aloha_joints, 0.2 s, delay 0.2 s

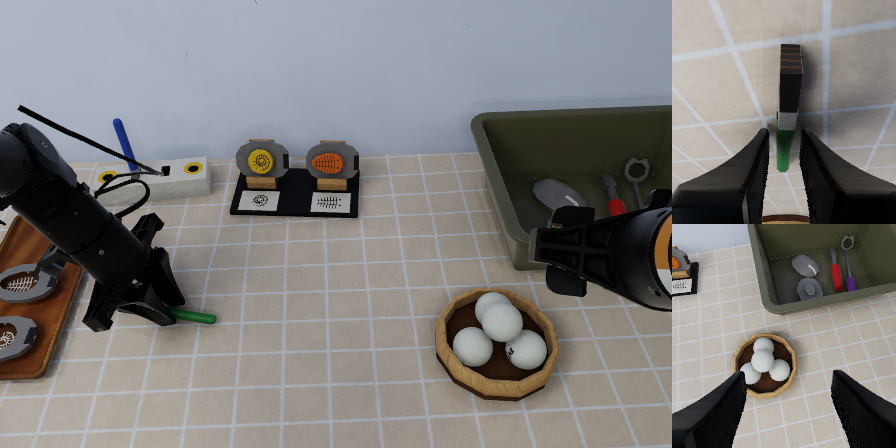R joints 48 72 -52 -40 58 76, 270 -167 219, 64 -11 -76, -17 -99 -1, 65. L joints 5 123 -79 -31 58 -59, 382 226 16, -7 -41 -91, 99 -16 0, 21. Camera 10 27 525, 70 1 -71, -1 -100 -2
[0.088, 2.152, -1.375, -0.538, 1.018, -1.038, 0.21, 0.840, 1.262, -0.907, -0.701, 1.007, 1.332, 0.66]

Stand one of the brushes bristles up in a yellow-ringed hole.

[0.080, 2.105, -1.391, -0.513, 1.041, -1.041, 0.00, 0.840, 1.262, -0.907, -0.701, 1.007, 1.332, 0.66]
